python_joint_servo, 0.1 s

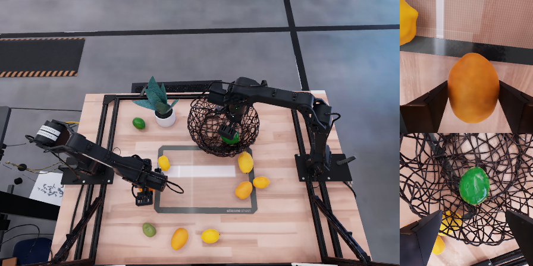R joints -20 114 106 -83 0 10, 127 -112 172, -1 -1 -100, 87 -50 0, 75. L joints -19 89 46 -47 1 -25, -77 243 41, 0 0 -100, -99 -11 0, 56. Camera -292 23 1014, 42 0 -91, -1 -100 -1
right.servo_j([-0.341, 1.984, 1.853, -1.451, -0.003, 0.174])
right.gripper.move(0.075)
left.servo_j([-0.327, 1.546, 0.799, -0.823, 0.010, -0.443])
left.gripper.move(0.056)

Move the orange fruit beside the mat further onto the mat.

right.servo_j([-0.244, 1.859, 1.627, -1.360, 0.024, 0.202])
right.gripper.move(0.074)
left.servo_j([-0.322, 1.544, 0.917, -0.931, 0.011, -0.528])
left.gripper.move(0.016)
